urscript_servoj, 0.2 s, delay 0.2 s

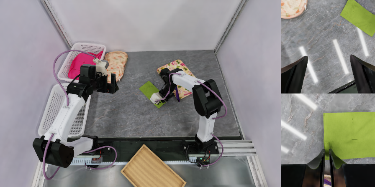R joints 26 113 79 -62 -20 -104, 297 -129 24, -23 27 -94, 77 64 0, 8. L joints -12 67 64 -42 13 -4, 297 197 212, 63 -38 -68, -32 -92 21, 85. Camera -158 11 940, 49 2 -87, -1 -100 -3
servoj([0.4613, 1.9647, 1.3768, -1.0860, -0.3417, -1.8205]) # right
rq_move(231) # right
servoj([-0.2131, 1.1768, 1.1250, -0.7244, 0.2268, -0.0662]) # left
rq_move(0) # left

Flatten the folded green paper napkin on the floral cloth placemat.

servoj([0.4645, 1.9364, 1.4693, -1.2150, -0.3355, -1.8053]) # right
rq_move(255) # right
